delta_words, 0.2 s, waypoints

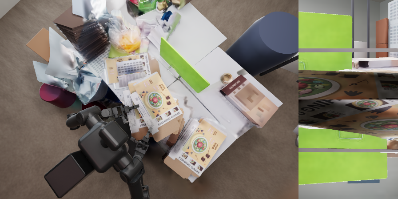R 12 1328 -10, 44 -1 90, -1 -100 0, 9. L -110 1329 196, 95 1 30, -1 100 0, 4. Camera 1484, 0 98 19, 100 0 0

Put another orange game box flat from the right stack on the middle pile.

R open 1 L close 4
